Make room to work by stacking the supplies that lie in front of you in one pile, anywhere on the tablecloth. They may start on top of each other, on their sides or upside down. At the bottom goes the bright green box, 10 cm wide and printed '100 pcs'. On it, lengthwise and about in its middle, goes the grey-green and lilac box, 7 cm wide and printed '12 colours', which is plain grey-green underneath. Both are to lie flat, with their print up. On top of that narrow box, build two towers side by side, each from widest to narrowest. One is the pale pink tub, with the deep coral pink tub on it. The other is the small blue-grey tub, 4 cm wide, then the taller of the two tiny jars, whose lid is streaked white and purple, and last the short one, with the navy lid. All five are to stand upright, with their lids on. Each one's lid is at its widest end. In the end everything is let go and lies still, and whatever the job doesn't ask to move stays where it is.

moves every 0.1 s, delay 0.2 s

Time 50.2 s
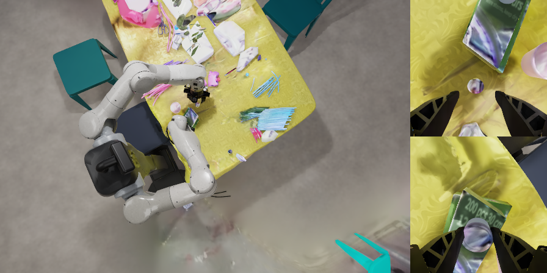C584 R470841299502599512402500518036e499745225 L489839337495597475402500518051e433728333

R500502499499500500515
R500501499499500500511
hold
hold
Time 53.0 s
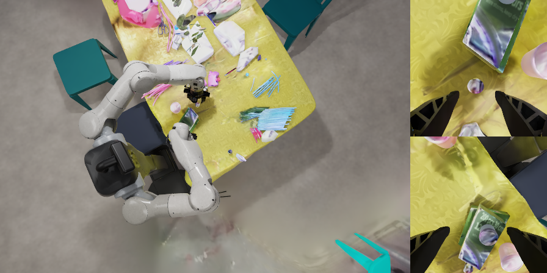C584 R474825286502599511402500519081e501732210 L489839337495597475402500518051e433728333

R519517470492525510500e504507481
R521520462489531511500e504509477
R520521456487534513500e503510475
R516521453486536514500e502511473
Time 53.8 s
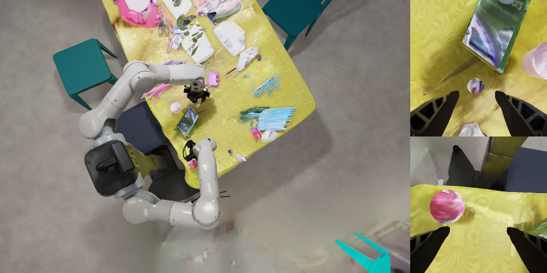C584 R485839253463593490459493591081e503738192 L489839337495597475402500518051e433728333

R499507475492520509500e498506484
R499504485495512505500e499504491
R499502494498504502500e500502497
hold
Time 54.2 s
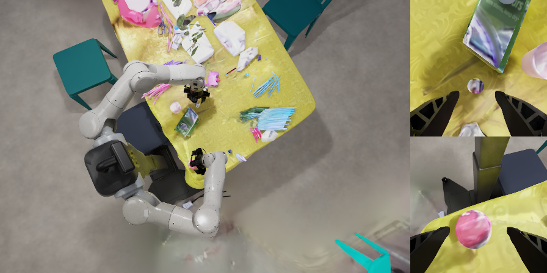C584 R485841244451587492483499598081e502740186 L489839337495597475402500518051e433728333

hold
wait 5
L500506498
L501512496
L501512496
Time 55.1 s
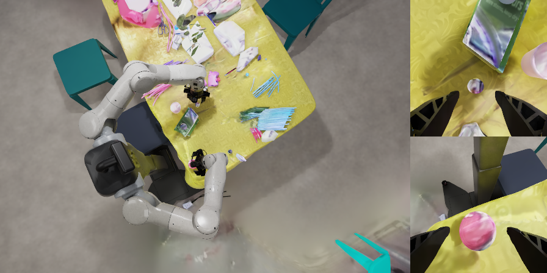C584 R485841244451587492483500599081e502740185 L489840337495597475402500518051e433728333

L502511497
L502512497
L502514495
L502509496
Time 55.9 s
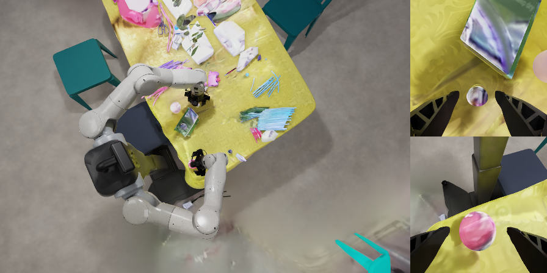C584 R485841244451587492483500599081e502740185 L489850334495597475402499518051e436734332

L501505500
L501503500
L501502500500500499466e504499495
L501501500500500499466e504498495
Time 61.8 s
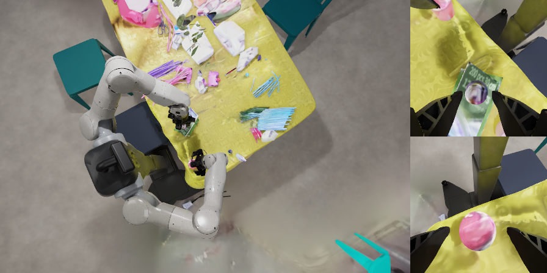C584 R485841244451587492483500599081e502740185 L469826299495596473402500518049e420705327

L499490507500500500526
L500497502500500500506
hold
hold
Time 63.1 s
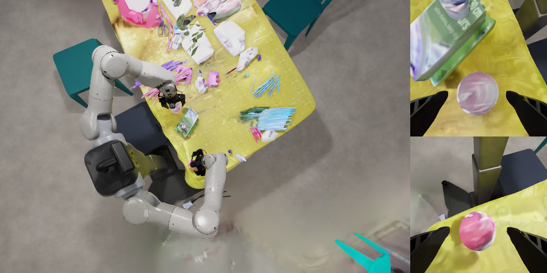C584 R485841244451587492483500599081e502740185 L456841330504597474401499483082e408714343

hold
L500506499
L499512497
L499509498
L501508499
L502511499
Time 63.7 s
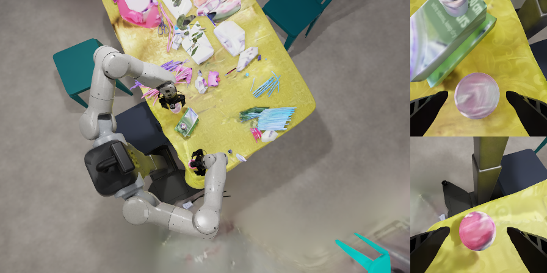C584 R485841244451587492483500599081e502740185 L456844330504596474402499483082e409716343

L500510498
L501507499
L501505499
L501503499
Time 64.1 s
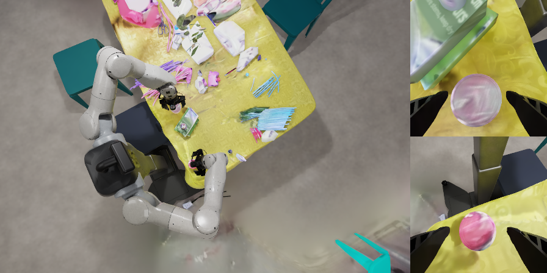C584 R485841244451587492483500599081e502740185 L456848329504596474402500483082e411718344

L501501500501501500472
L501501500501501500472
L501501500501500500484
L501500500500500500491
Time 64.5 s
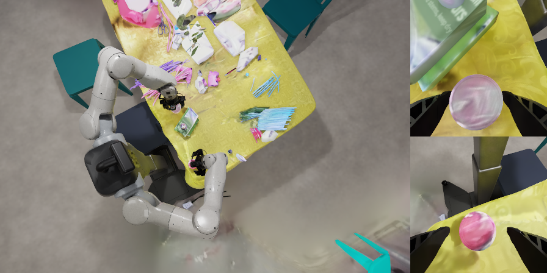C584 R485841244451587492483500599081e502740185 L456849329504597474401500483064e411718344

L501500500500500500491
L501500500500500500491
L500495499
L500490499
L505482497
L509476494
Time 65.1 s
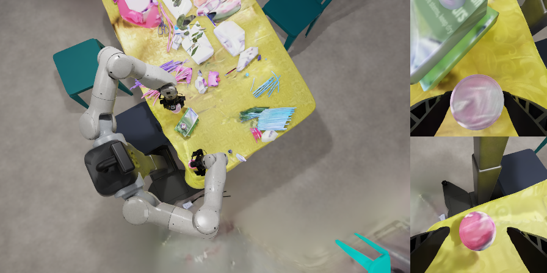C584 R485841244451587492483500599081e502740185 L457847329504597474401500483064e411717343

L515471491
L518469490
L515475492
L511482494
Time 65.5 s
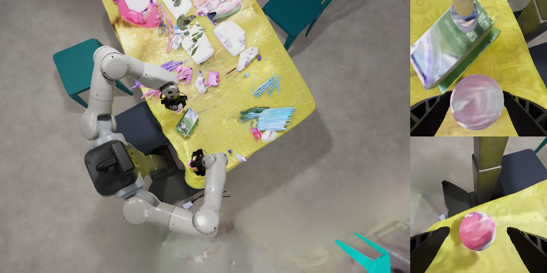C584 R485841244451587492483500599081e502740185 L462835325504596474401499483064e409711340

L505491497
L503497500
hold
hold
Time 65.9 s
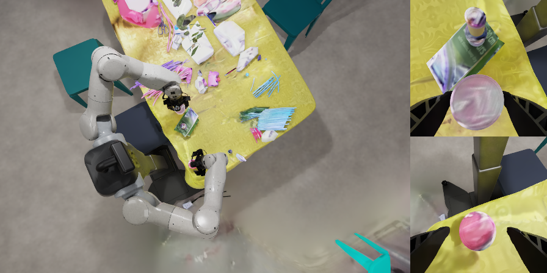C584 R485841244451587492483500599081e502740185 L464831324504597474401500483064e409709338

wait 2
L513496494e507500496
L536489480e521502490
L542487475e523503489
L523493486e512502494
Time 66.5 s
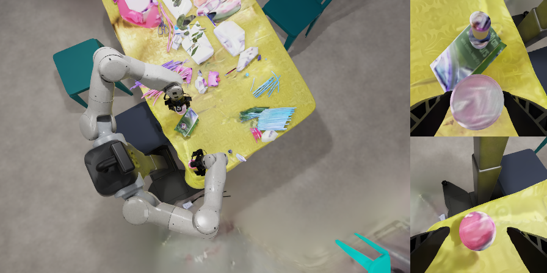C584 R485841244451587492483500599081e502740185 L473829319504597474401499483064e413710337

L505499498
hold
hold
hold
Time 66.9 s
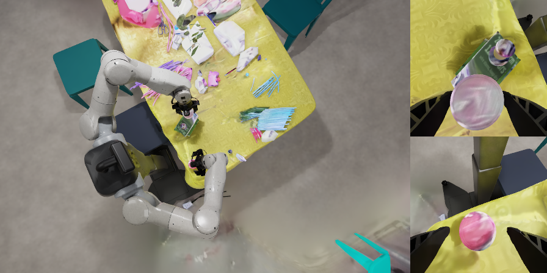C584 R485841244451587492483500599081e502740185 L477827317504597474401500483064e417710335

L503503497
L507506493
L506504494
L505506496
L506509495
L506510494
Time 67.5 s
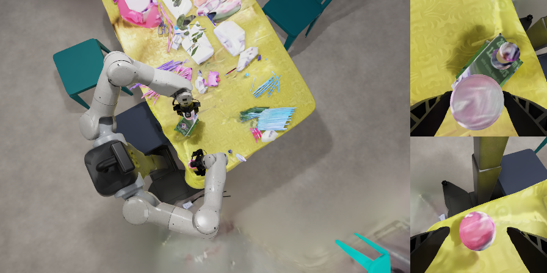C584 R485841244451587492483500599081e502740185 L479830315504597474401499483064e419712334

L504509497
L502509499
L501508500
L501506500
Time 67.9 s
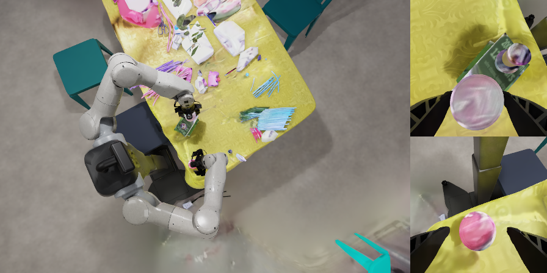C584 R485841244451587492483500599081e502740185 L480834313504597474401499483064e422714334

L501504500
L501503500
L501502500500501499520
L501501500500501499520
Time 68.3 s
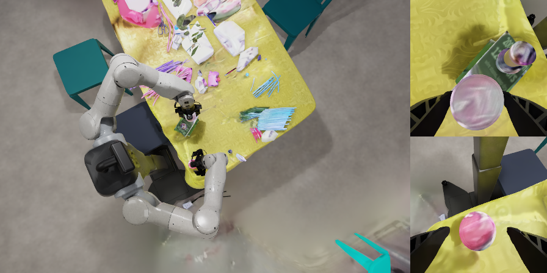C584 R485841244451587492483500599081e502740185 L480836313504597474401499483067e423715334

L500501500499500499513
hold
hold
hold
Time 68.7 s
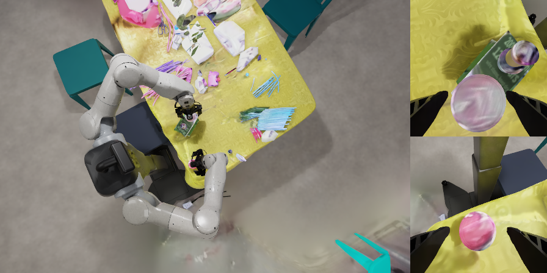C584 R485841244451587492483500599081e502740185 L480836314505596474401500483082e422715335

hold
L500493501
L500487501
L500483502
L500483501
L495479507
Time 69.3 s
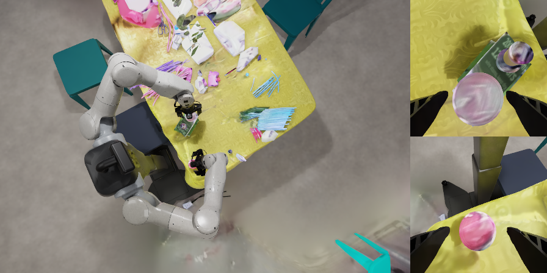C584 R485841244451587492483500599081e502740185 L480832314505596474401500483082e420713335

L490476512
L482473522
L476472527
L473471530
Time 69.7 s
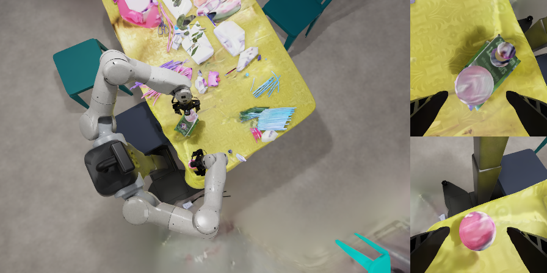C584 R485841244451587492483500599081e502740185 L474821321505596473401500483082e410707336

L472471530
L472471531
L473471532
L476474528
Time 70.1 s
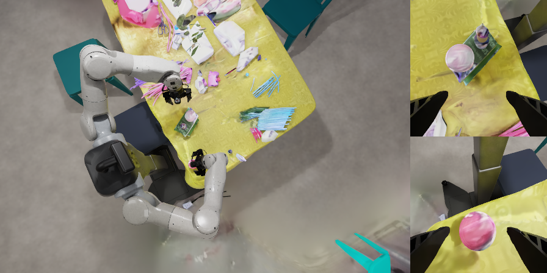C584 R485841244451587492483500599081e502740185 L462809334504596473401500484082e395703338

L479476526
L485482519
L491487514
L495494507
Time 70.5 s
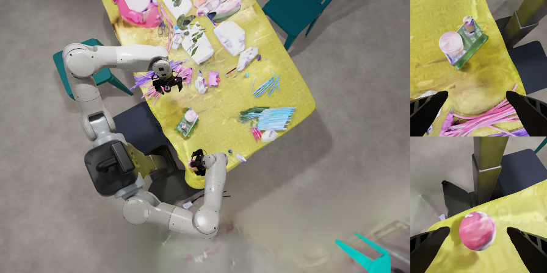C584 R485841244451587492483500599081e502740185 L454801342505596473401500483082e385701338

L499498503
hold
hold
R498506499
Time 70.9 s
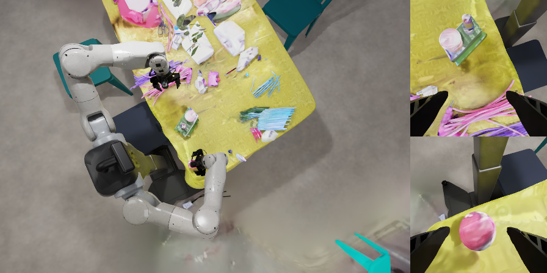C584 R485841244451587492483500599081e502741185 L453800344505596473401500483082e383701338

R497512499
R497510498
R497510498
R496513499
R496511499
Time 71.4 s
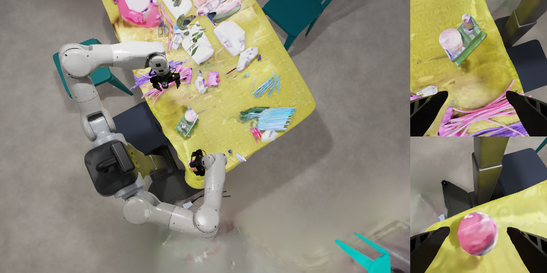C584 R483846243451587492483499599081e503743186 L453800344505596473401500483082e383701338

R497508499
R499505499
R499504499
R500502500499500500465
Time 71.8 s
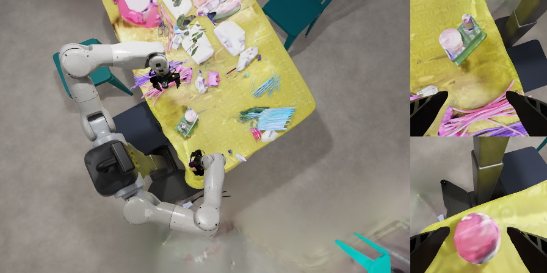C584 R482848243451587492483499599081e503744187 L453800344505596473401500483082e383701338

R500501500499500500465
R500501500500501500478
R500501499500501500491
R500501499500500500491
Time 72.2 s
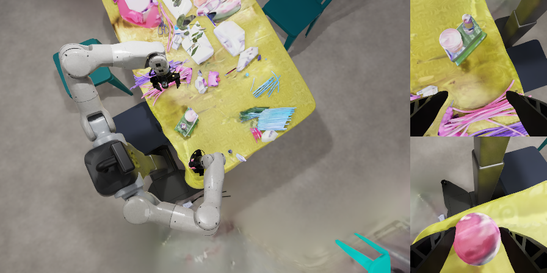C584 R482849243451587492483500599057e503744187 L453800344505596473401500483082e383701338

R500501499500500500490
R500496499
R500490499
R501480509500505500490
R502474519500509500490
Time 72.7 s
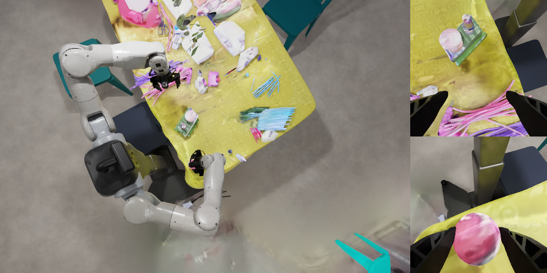C584 R482847243451587491483500599057e503743187 L453800344505596473401500483082e383701338

R504470532501512500490
R504469541501514499490
R506469545501515499490
R505469546501515499490
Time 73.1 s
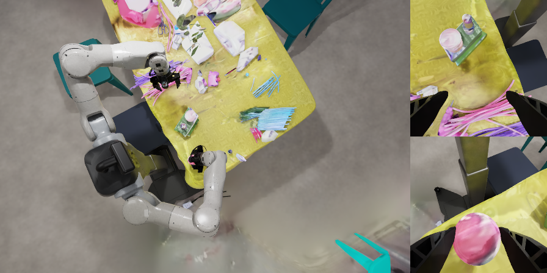C584 R483835256449586501504501600057e503738189 L453800344505596473401500483082e383701338

R505469546501516499490
R505468546501516499490
R506468546501515499490
R505468547501515499490
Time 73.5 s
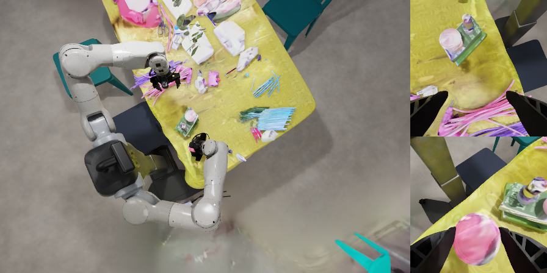C584 R484824272451587512526501597057e503735195 L453800344505596473401500483082e383701338

R504471543501514500490
R504473538501512500490
R503480528501509499490
R502485521502506499490
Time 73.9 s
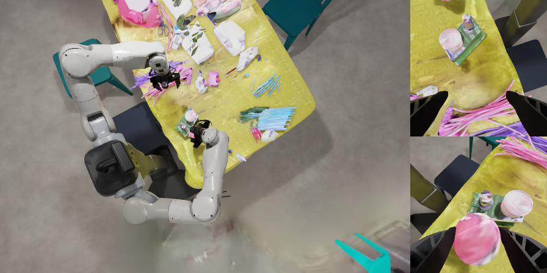C584 R486812291455587522547501588057e502731202 L453800344505596473401500483082e383701338

R501492510501503500490
R500495504
R500497502
R500497502
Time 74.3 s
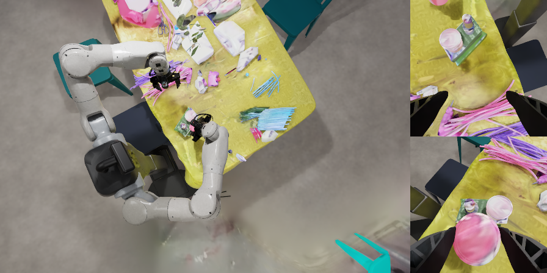C584 R486810294457587525550500586057e502730205 L453800344505596473401500483082e383701338

R499498501
R499498501
R499498501
hold
hold
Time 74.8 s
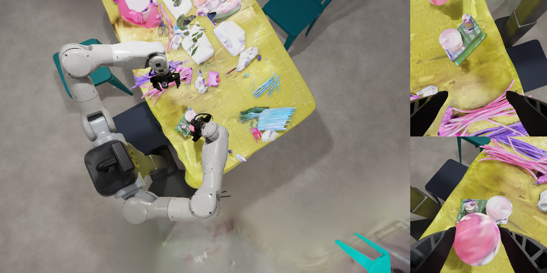C584 R486810294457587525550500586057e501730205 L453800344505596473401500483082e383701338

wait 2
R498502506
R496504511
R496505511
R496505510
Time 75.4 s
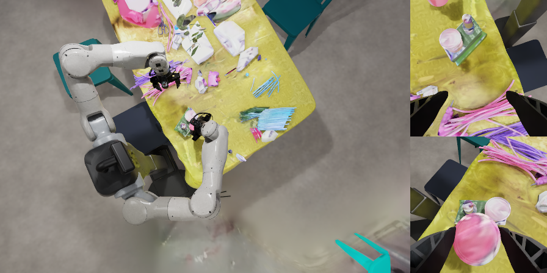C584 R485810297457587525550500587057e501730207 L453800344505596473401500483082e383701338

R496506512
R495506513
R496505509
R496505509
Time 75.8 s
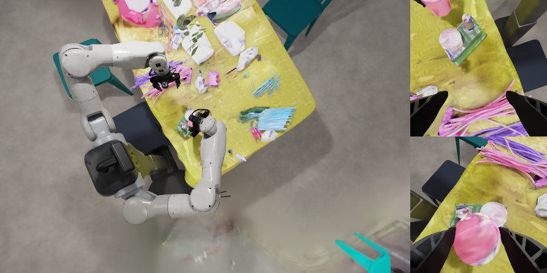C584 R483812302457587525550500587057e501732212 L453800344505596473401500483082e383701338

R496506511
R495506513
R496505510
R496505510
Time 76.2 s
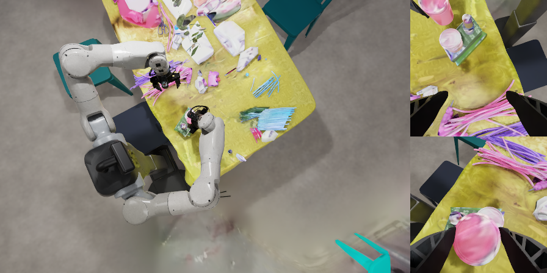C584 R482814306457587525550500587057e500733216 L453800344505596473401500483082e383701338

R496506511
R495507512
R497506509
R497508508
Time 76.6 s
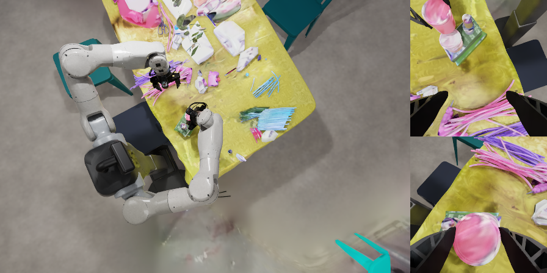C584 R480815310457587525550500587057e500734220 L453800344505596473401500483082e383701338

R497510508
R496512509
R498509506
R499509502
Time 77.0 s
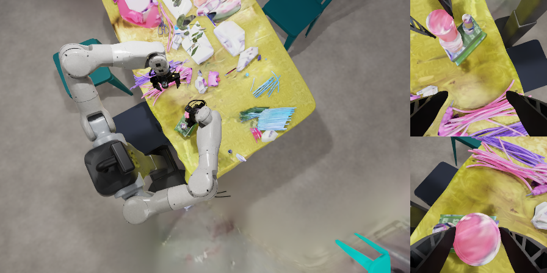C584 R478819314457586525550500586057e499737224 L453800344505596473401500483082e383701338

R501511500
R501511499
R500509499
R500506499
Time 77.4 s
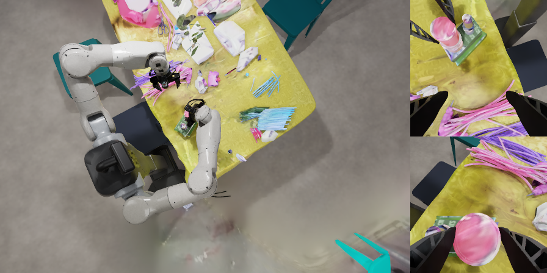C584 R478822315457586525550500586057e498739225 L453800344505596473401500483082e383701338

R500505499
R500504499500500500526
R501503499500500500526
R501503499499500500518
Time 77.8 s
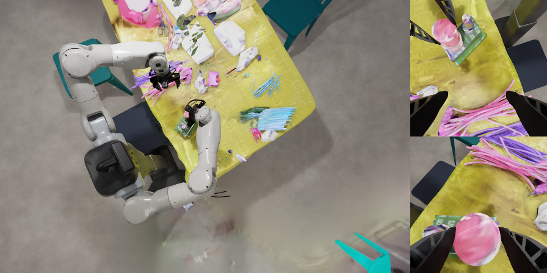C584 R478823315457586526551500586072e498739226 L453800344505596473401500483082e383701338

R501503498
R500502498
hold
hold
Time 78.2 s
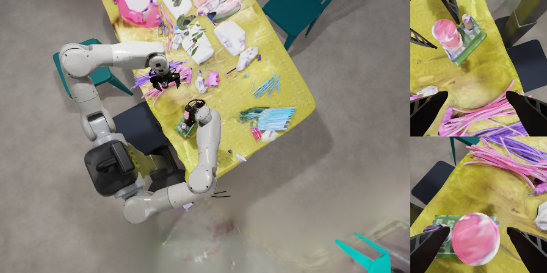C584 R478823315457586525550500586081e498739226 L453800344505596473401500483082e383701338

R502494499
R503488498
R504482499
R503482500
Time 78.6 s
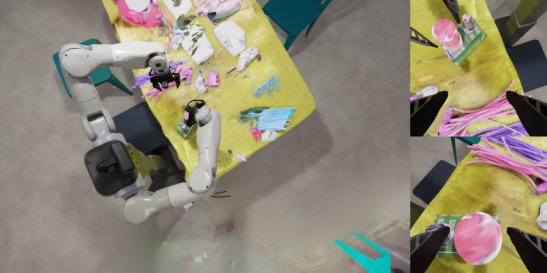C584 R479822314457587524550501586081e499738225 L453800344505596473401500483082e383701338

R505481497
R508481494
R507487496
R502494500
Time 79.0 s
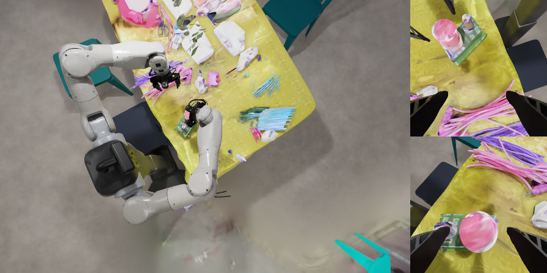C584 R481815312457587524550501586081e499736223 L453800344505596473401500483082e383701338

R499498501
R499498501
R499498501
R499498501
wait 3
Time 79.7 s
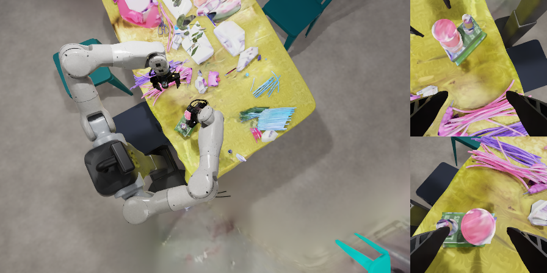C584 R481814312457587525551501586081e499734222 L453800344505596473401500483082e383701338

hold
R509506496500500498500e501500498
R533523484498502492500e502501494
R565544464494504485500e504502488
R586555443491503481500e505503485
R595557426489502480500e505504483
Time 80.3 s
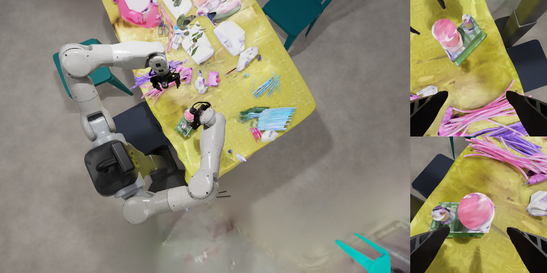C584 R499826303471593521552497586081e500735219 L453800344505596473401500483082e383701338

R593551415487502481500e505504482
R580541413486501484500e504504483
R560528425488499488500e503503486
R536516451492499493500e502502491
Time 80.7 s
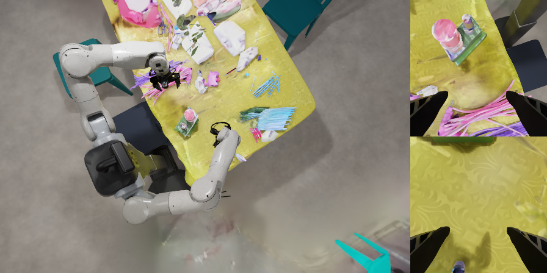C584 R534845271495600505551498586081e502736213 L453800344505596473401500483082e383701338

R514506479497500497500e501501497
R504502495
R501501498
hold
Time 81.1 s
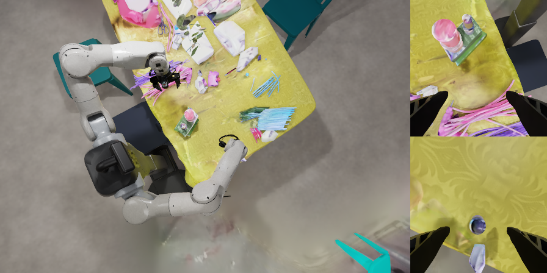C584 R540847262500600500550500586081e502736211 L453800344505596473401500483082e383701338

R501500498
R501500498
hold
hold
hold
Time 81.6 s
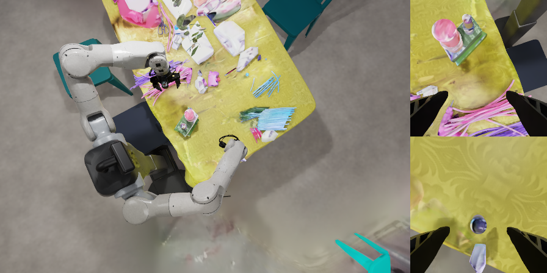C584 R540847262500600500550500586081e502736211 L453800344505596473401500483082e383701338

R500506500500500500467
R499511501500500500467
R497511501499500500480
R497510501
R499510501
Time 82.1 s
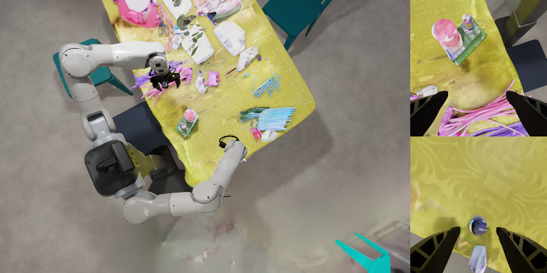C584 R540850262500600500551500586049e502738211 L453800344505596473401500483082e383701338

R499510500
R499508501
R498507501
R498506501
